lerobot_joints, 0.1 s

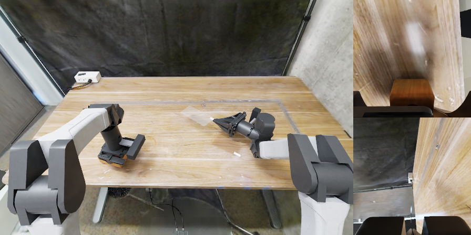R joints -4 135 76 52 -48 86, 547 -130 89, 71 69 -9, -7 -5 -100, 1. L joints 1 123 98 -68 0 107, 412 300 33, -5 -1 -100, -96 27 5, 54. Camera 64 27 627, 69 2 -73, 1 -100 -2
{"right_j1.pos": -3.8, "right_j2.pos": 135.2, "right_j3.pos": 75.8, "right_j4.pos": 51.9, "right_j5.pos": -47.6, "right_j6.pos": 85.5, "right_grip.pos": 1, "left_j1.pos": 1.4, "left_j2.pos": 123.1, "left_j3.pos": 98.2, "left_j4.pos": -68.0, "left_j5.pos": 0.2, "left_j6.pos": 107.1, "left_grip.pos": 73}

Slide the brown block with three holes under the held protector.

{"right_j1.pos": 0.0, "right_j2.pos": 132.6, "right_j3.pos": 72.5, "right_j4.pos": 53.5, "right_j5.pos": -46.0, "right_j6.pos": 86.6, "right_grip.pos": 0, "left_j1.pos": 6.4, "left_j2.pos": 124.1, "left_j3.pos": 103.2, "left_j4.pos": -69.6, "left_j5.pos": 0.0, "left_j6.pos": 106.9, "left_grip.pos": 58}
